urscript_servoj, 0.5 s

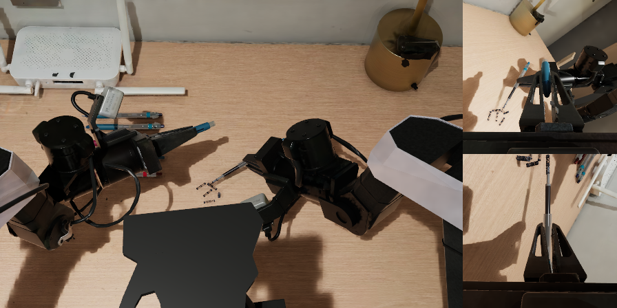R joints 30 116 -34 -48 9 -102, 357 -94 56, 56 53 -63, 45 44 78, 8. L joints -29 123 -40 -79 -39 -37, 363 7 170, 35 -93 -8, -58 -29 76, 10. Camera -11 7 851, 44 -8 -90, -13 -99 3
servoj([0.5233, 2.0277, -0.5939, -0.8376, 0.1528, -1.7821]) # right
rq_move(236) # right
servoj([-0.5140, 2.1462, -0.7068, -1.3760, -0.6820, -0.6409]) # left
rq_move(232) # left

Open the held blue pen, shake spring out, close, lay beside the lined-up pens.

servoj([0.5675, 2.0275, -0.6130, -0.7926, 0.0657, -1.8327]) # right
rq_move(255) # right
servoj([-0.5162, 2.1458, -0.7039, -1.3712, -0.6775, -0.1932]) # left
rq_move(255) # left
